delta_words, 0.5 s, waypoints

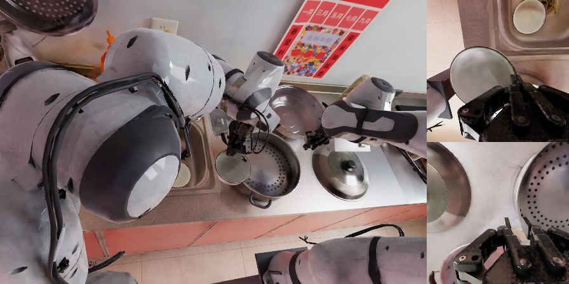R 574 735 491, 0 100 0, -99 0 -16, 26. L 257 717 414, 4 98 -18, -12 19 98, 5. Camera 1051, 23 83 51, 96 -27 0

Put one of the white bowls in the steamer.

R right 0 tipaway 0 close 1 L right 109 down 12 away 96 cw 12 tipleft 1 close 5
